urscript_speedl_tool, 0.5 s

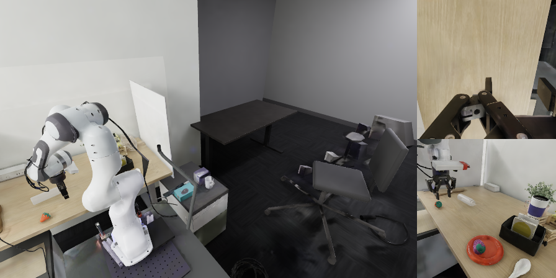R -846 839 846, -1 100 2, 68 2 -73, 58. Camera 958, 0 48 88, 100 0 0

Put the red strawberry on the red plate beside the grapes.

speedl(in_tool([-0.109, -0.012, -0.009, -0.01, -0.01, -0.20]), a=5)
rq_move(86)
